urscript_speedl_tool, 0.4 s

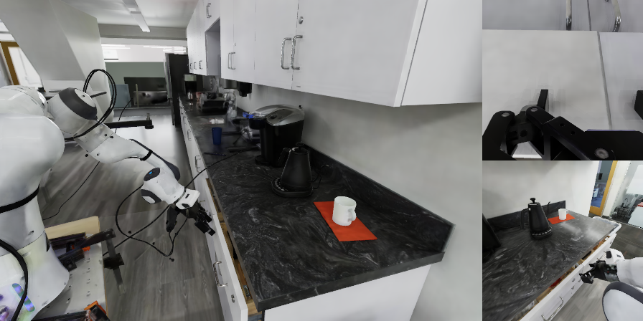R -119 625 824, 60 79 14, -25 2 97, 87. Camera 724, 0 36 93, 100 -1 0

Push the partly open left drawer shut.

speedl(in_tool([-0.044, -0.001, 0.036, 0.00, 0.00, 0.01]), a=5)
rq_move(0)
